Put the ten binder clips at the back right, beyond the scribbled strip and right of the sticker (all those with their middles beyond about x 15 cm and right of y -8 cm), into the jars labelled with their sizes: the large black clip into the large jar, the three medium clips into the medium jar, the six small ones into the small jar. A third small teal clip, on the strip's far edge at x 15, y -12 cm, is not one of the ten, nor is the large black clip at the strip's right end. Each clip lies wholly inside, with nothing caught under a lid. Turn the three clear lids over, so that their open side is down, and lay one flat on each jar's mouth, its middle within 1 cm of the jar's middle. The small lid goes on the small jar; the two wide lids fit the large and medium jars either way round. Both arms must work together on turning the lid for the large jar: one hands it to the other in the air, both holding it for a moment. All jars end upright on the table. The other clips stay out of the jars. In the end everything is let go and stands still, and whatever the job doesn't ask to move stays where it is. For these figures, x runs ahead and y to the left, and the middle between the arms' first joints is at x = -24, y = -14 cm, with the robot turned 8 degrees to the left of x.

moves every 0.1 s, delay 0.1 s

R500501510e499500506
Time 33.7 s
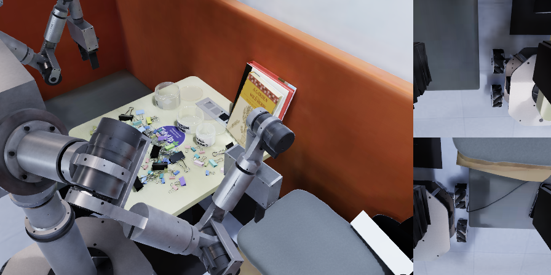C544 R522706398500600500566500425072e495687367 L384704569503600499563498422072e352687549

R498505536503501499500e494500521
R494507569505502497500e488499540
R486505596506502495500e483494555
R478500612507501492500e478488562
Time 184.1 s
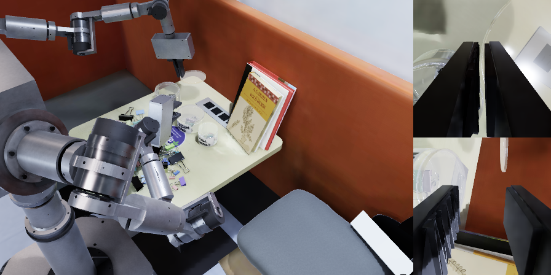C544 R472706501533535588513406532031e481695374 L472715563517599502594484471004e391651550

L495481457493488504498e506498492
L493480457494489504498e506498492
L491481460495489504498e505499492
L490482464496490504498e504499492
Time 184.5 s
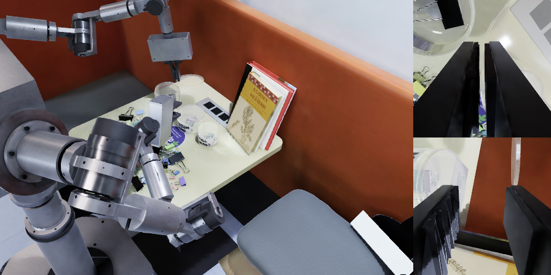C544 R472706501533535588513406532031e481695374 L469705542511599493599489494004e393650546

L489484470497491504498e504499493
L490487476498493503498e503499495
L492491483499495503498e502499496
L496494491500497502498e502499497
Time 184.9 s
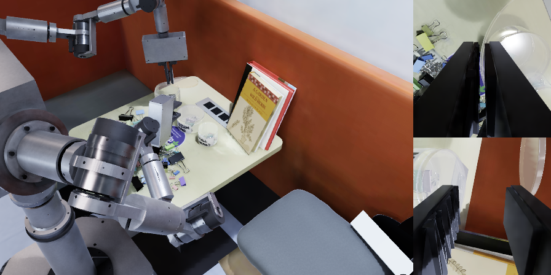C544 R472706501533535588513406532031e481695374 L464700531507599490600494506004e395650544

L499498497e501500499
hold
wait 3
R499500502500498500500e501500499
R497500506499495500500e503499499
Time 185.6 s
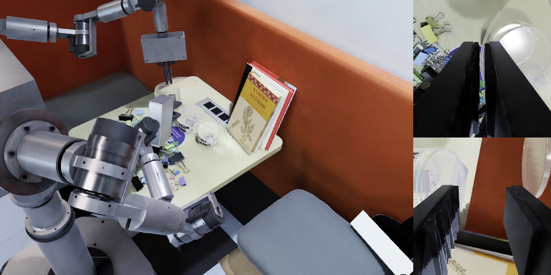C544 R472706501533535588513406532031e481695374 L463698528505599490600496509004e395650543

R497497510499492499500e505498499
R496492513500489500500e507497498
R498486514502488500500e508497497
R502480513505489499500e508497497
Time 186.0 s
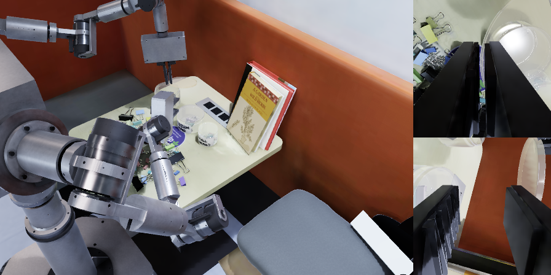C544 R470704505522536591508407535031e482694374 L463698528505599490600496509004e395650543

R504476512506491500500e508497497
R505477509506494500500e506497499
R504485505504497500500e504499499
R502495501e501500500
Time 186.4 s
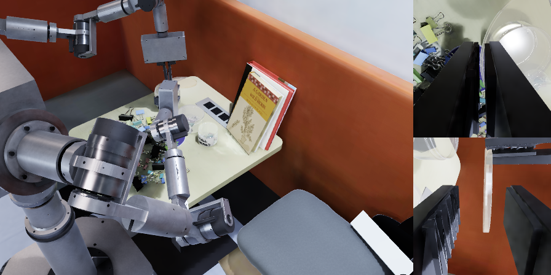C544 R471694510509527596503404527031e486693373 L463698528505599490600496509004e395650543

hold
hold
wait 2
R502503510499500501500e499498510
R504507528497501503500e495494527
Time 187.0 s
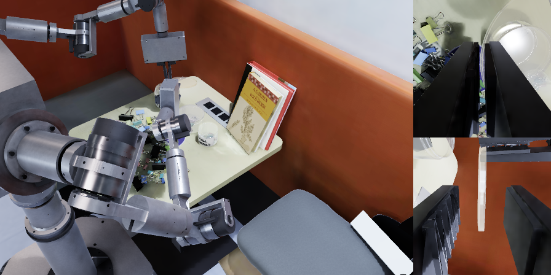C544 R472694511509527596503404527031e486692374 L463698528505599490600496509004e395650543

R502507531497501504500e494493530
R499501515e497496515
R500499503
hold
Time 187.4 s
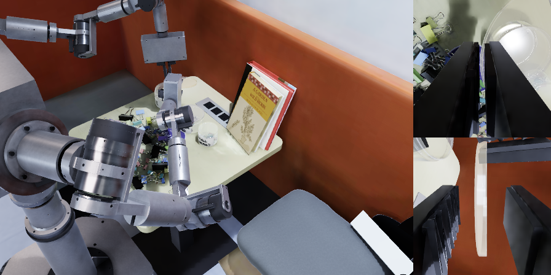C544 R473696520508530595506405529031e485691381 L463698528505599490600496509004e395650543

hold
hold
R499500500500500500469
R500500500500500500470
R500499500500500500495
